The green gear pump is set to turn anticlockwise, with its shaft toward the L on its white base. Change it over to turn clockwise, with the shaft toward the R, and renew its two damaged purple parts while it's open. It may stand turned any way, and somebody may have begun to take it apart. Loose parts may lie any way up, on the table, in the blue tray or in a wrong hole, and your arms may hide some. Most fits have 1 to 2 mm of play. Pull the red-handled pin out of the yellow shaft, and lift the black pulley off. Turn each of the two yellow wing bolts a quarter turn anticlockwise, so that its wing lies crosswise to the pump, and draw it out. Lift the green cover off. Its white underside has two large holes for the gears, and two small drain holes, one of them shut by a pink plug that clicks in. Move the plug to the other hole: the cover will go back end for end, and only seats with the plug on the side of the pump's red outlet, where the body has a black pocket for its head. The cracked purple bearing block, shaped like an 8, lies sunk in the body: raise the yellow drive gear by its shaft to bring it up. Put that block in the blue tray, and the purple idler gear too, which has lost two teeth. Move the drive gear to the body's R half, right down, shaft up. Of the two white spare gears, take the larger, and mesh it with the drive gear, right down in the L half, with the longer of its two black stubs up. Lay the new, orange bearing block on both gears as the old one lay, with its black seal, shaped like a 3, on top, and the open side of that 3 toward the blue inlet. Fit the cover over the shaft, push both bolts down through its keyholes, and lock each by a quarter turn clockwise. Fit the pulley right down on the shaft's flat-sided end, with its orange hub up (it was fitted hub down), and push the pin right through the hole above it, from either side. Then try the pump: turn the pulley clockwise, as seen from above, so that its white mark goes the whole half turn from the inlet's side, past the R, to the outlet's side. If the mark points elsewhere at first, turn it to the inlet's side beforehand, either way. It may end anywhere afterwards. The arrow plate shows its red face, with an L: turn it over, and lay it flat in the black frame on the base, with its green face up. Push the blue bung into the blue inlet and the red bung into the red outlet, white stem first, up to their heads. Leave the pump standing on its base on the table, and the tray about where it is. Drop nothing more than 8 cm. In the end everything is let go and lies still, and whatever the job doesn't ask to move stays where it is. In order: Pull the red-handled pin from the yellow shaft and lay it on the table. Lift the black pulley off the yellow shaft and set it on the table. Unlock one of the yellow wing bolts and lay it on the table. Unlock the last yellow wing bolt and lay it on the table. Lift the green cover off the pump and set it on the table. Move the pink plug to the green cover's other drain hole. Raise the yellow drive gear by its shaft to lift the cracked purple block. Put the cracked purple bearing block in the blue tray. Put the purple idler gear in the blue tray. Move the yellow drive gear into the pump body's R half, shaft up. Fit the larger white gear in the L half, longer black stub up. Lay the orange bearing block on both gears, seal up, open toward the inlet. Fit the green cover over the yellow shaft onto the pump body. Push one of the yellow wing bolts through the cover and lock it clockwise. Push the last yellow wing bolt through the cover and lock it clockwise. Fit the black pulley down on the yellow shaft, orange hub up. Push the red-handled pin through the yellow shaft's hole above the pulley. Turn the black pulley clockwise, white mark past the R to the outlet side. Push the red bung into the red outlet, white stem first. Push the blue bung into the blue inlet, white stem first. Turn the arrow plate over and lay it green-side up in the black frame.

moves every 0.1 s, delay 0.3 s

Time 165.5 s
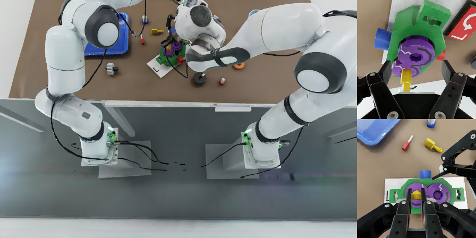C572 R492717416467587537575501566017e595611329 L503728423475586455589502455076e434640376

L500508498
L500508498
L501506499
L501504500
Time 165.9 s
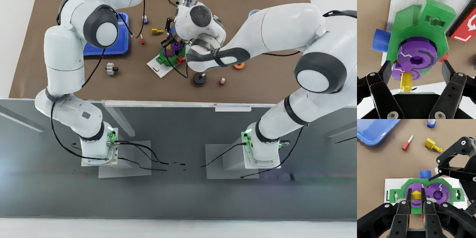C572 R492717416467587537575501566017e595611329 L501730422475586455589502454076e434639375

L502502501
L502502501
L503502501
L503502501
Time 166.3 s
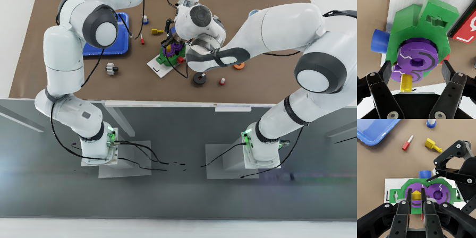C572 R492717416467587537575501566017e595611329 L501732421475586455589502454076e433639375

L503502501
L503502502
L503502502
L502501501
L502501501
L502501500
L502501500
